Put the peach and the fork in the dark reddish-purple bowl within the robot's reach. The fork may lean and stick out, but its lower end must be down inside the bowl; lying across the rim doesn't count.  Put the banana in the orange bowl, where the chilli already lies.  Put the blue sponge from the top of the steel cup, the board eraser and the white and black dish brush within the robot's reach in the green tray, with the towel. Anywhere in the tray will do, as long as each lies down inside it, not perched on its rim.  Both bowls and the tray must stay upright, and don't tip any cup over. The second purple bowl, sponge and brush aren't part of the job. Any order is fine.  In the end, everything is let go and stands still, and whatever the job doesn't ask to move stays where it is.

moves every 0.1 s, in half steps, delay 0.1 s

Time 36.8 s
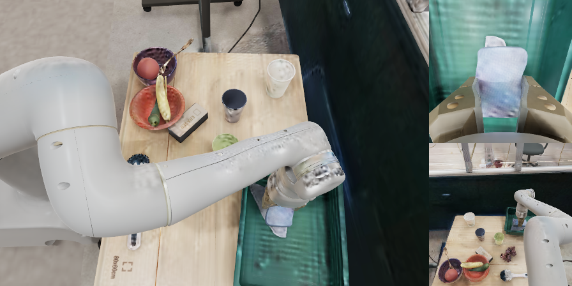C563 R542700305503600499400503504058e455592300

R498534502
R500514502500502500514
R500506502500502500513
R500500502500500500510
hold
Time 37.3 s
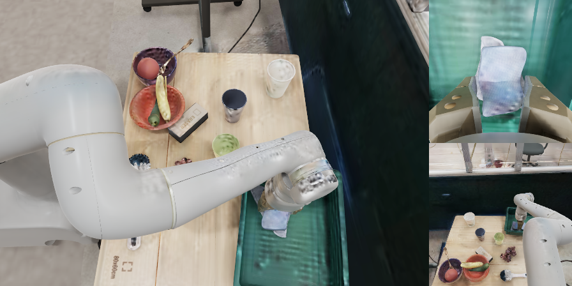C563 R541706305503600499400503505069e456596300

hold
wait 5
R500486502
R500470502
R502438502
R502416502
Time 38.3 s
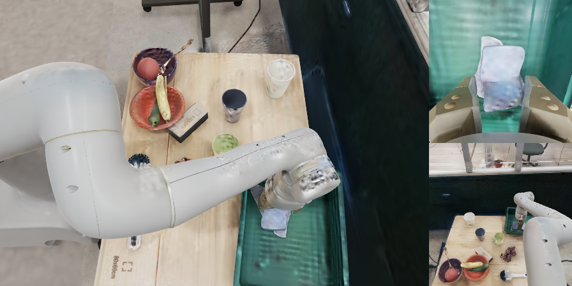C563 R541703305502600499400502504069e455594300

R494420518500502498508
R482434534500504498508
R456454574498510498500
R440464602494516498500
R430466620494518500500
